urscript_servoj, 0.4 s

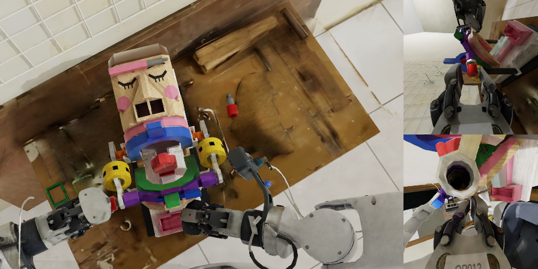R joints -45 -38 -21 -108 42 -13 -14, 281 4 203, 42 83 -37, -14 -34 -93, 0. L joints 52 -46 10 -66 111 53 45, 325 123 228, 17 -98 -5, -9 4 -100, 36. Camera 175 1 1114, 25 -6 -97, -25 -97 0
servoj([-0.7886, -0.6570, -0.3652, -1.8808, 0.7290, -0.2338, -0.2463]) # right
rq_move(255) # right
servoj([0.9025, -0.8010, 0.1806, -1.1572, 1.9298, 0.9174, 0.7811]) # left
rq_move(183) # left

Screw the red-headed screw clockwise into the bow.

servoj([0.8868, -0.7591, 0.1228, -1.2160, 1.6216, 0.3450, 1.0051]) # left
rq_move(181) # left
